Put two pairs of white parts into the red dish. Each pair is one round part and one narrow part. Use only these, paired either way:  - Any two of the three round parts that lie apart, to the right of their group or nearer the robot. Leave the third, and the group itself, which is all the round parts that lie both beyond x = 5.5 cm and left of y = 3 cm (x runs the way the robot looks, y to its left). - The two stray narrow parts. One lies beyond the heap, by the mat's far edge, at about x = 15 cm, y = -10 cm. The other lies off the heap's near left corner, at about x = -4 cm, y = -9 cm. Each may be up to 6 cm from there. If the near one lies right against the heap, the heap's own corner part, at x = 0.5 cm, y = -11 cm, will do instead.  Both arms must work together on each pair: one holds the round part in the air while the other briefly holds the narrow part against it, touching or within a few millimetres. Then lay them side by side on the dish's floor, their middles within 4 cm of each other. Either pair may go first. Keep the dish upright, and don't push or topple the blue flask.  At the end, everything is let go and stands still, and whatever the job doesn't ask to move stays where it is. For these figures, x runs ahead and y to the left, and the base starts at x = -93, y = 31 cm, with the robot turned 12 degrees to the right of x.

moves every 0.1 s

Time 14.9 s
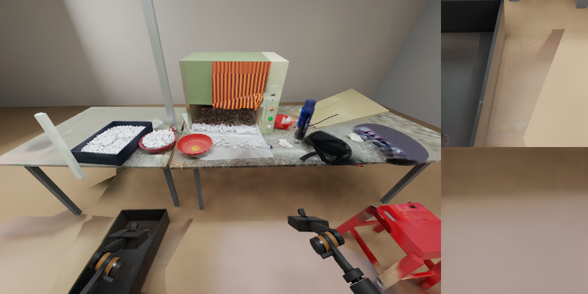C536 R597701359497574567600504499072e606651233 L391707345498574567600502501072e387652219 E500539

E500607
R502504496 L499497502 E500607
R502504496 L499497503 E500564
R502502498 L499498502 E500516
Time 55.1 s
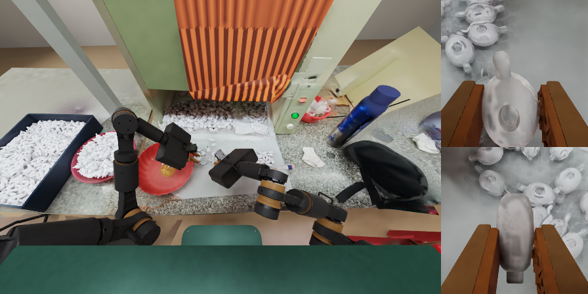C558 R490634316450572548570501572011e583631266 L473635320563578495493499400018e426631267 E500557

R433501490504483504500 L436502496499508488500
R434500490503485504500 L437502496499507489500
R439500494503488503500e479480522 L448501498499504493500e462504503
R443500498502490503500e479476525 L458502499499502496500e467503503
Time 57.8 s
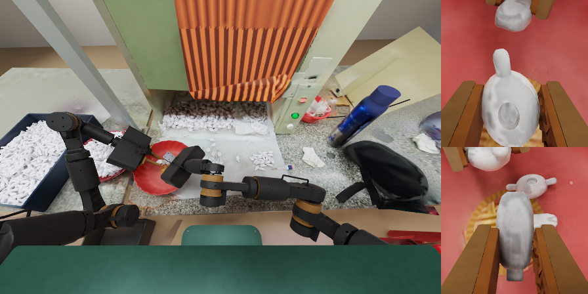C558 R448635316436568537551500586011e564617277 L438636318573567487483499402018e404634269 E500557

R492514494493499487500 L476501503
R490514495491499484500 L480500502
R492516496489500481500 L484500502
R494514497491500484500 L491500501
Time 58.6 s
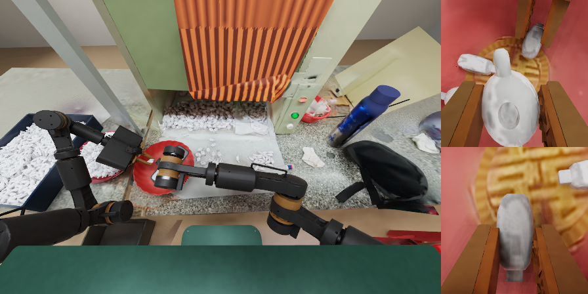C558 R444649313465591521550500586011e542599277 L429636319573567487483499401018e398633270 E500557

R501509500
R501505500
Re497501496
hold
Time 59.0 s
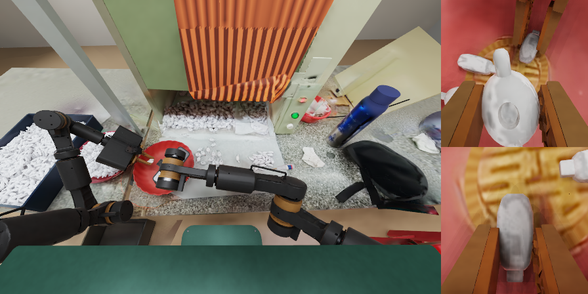C558 R444651313465591521550499586011e542601276 L429636319573567487483499402018e398633270 E500557

hold
hold
hold
R500500500499500499514
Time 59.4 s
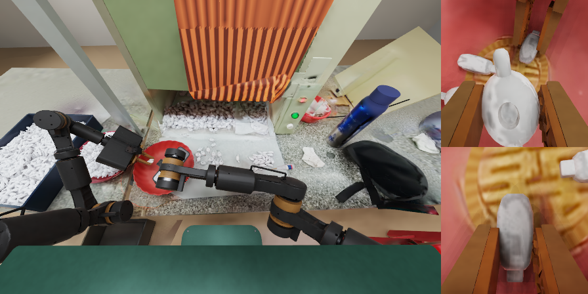C558 R444652313466592521550499586014e542601275 L429636319573567487483499402018e398633270 E500557

R500500500499500499507
hold
hold
hold
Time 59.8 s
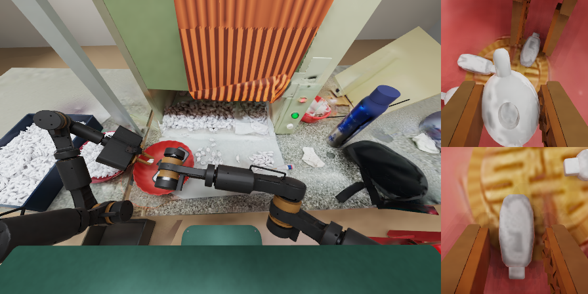C558 R444651313466592520550500586018e541600275 L429636319573567487483499402018e398633270 E500557

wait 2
R501487500 L503501496501506503500
R501475499 L507503491501511506500
R509460501 L509504489503517509500
R518450503501501501500 L509504488504522511500
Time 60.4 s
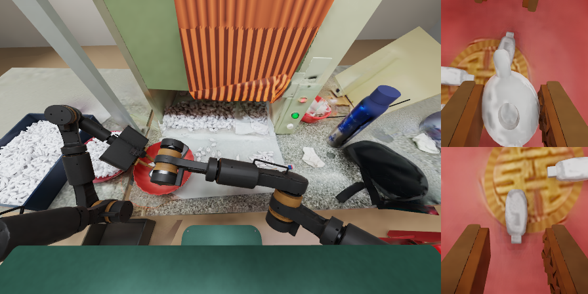C558 R447639312466592520550500587018e543599278 L432637315562574475463500407018e398631273 E500557

R534461510502509502540 L509505489505523512500
R547476513502515503540e524526501 L509506490507522511500
R558490516502521503540e525537490 L508507491506518508500
R560497515502526504533 L507508492504514506500e491498504
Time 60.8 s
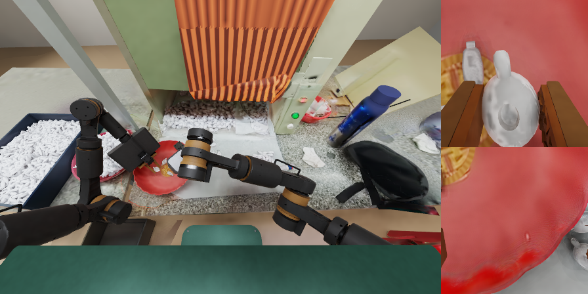C558 R468629318469590532571499570055e552607280 L436640311542584467438500422018e397629277 E500557

R561499516503526504522 L506509494503508504500e490501500
R560498516503525503510 L504511495502504502500
R549499513502519502500e515521487 L502507496
R538499510502513501500e510517487 L501503498
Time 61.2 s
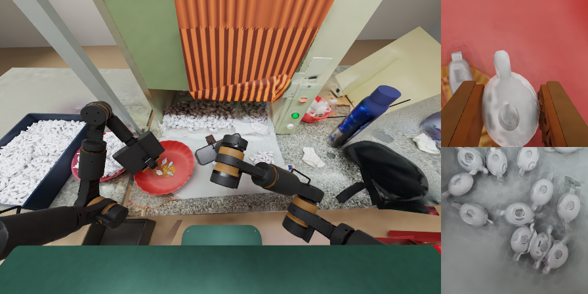C558 R491628325479587545590500544071e562617277 L437643309538586466433500425018e395630276 E500557

R527500505501508501500
R520500504501505501500
R510501503
R502501501
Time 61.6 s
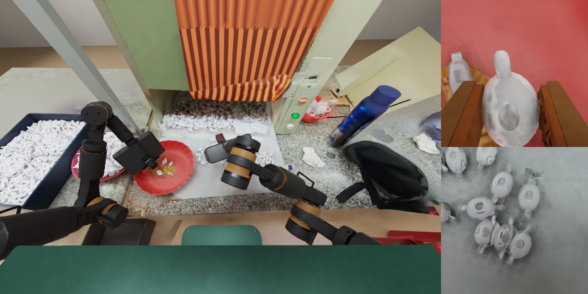C558 R498627326481586547593500538071e564620275 L437643309538586466433500425018e395630276 E500557

hold
hold
L502509497
L504518493
L504518492
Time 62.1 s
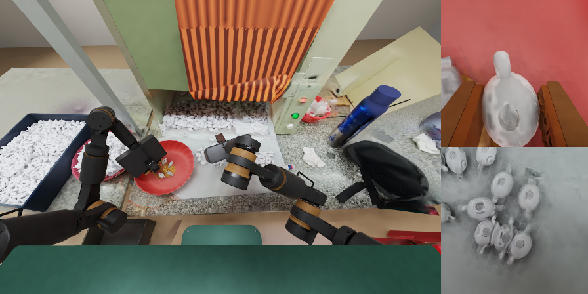C558 R498627326481586547593500538071e564620275 L438647308538586466433500425018e394632273 E500557

L504514493
L504510495
L503508497
L502504499
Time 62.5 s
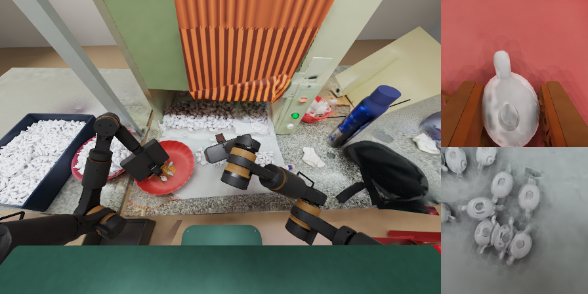C558 R498627326481586547593500538071e564620275 L440651306538586467433500426018e394634270 E500557

hold
hold
hold
L500500500499500500514
L500500500499500500506
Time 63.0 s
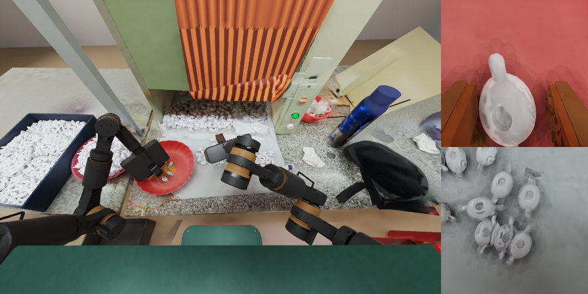C558 R498627326481586547593500538071e564620275 L440652306538586466433500426025e394634270 E500557

hold
hold
hold
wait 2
L499496502
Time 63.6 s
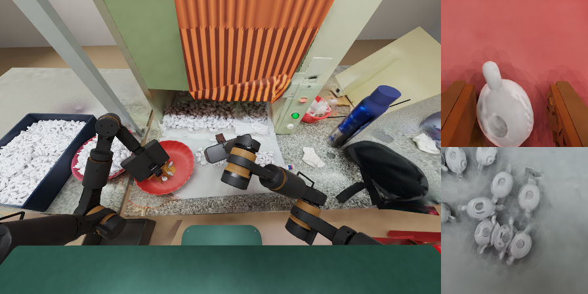C558 R498627326481586547593500538071e564620275 L440652306538586466433500425024e394634270 E500557

L498493504
L494485507
L491479509
L491477511500494499540
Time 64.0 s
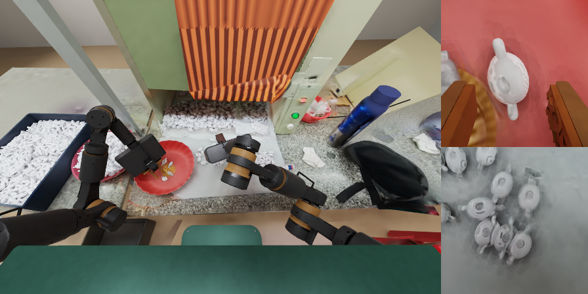C558 R498627326481586547593500538071e564620275 L437646308537586466433499426024e394631274 E500557

L492477511499489499540
L492475511499481497539
L492474513498474496527
L493476513498475496516
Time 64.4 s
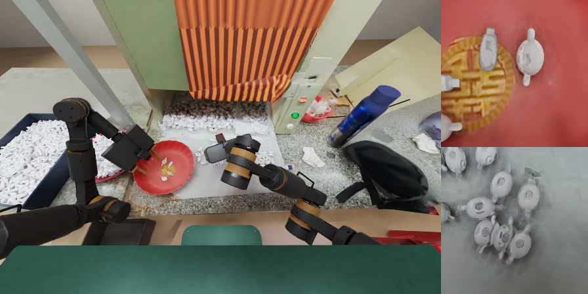C558 R498627326481586547593500538071e564620275 L433635314550584477461499408070e396630277 E500557

L495477513499478495500e499498502
L496480511500483496500e495497503
L495484509500489498500
L498491505500495499500
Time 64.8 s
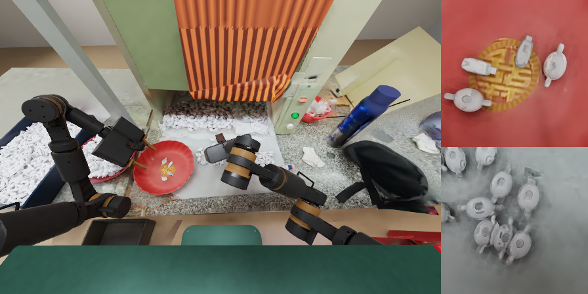C558 R498627326481586547593500538071e564620275 L432627318558581488481499402072e396628278 E500557

L500498501
hold
hold
hold
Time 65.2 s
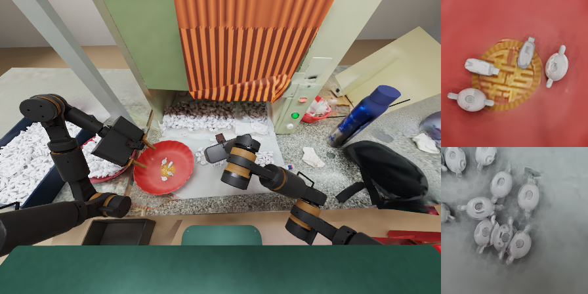C558 R498627326481586547593500538071e564620275 L432627318558581489482500402072e396628278 E500557

hold
hold
hold
hold
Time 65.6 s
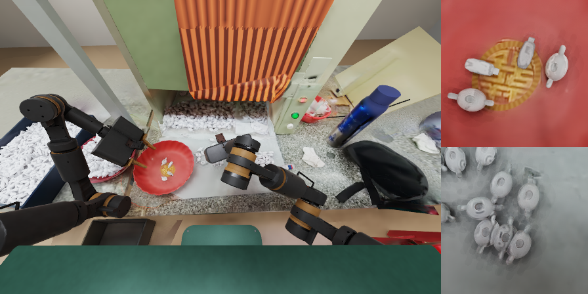C558 R498627326481586547593500538071e564620275 L432627318558581489482500402072e396628278 E500557

hold
hold
hold
hold
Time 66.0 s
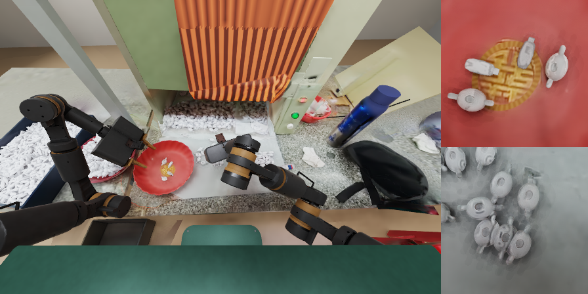C558 R498627326481586547593500538071e564620275 L432627318558581489482500402072e396628278 E500557

done
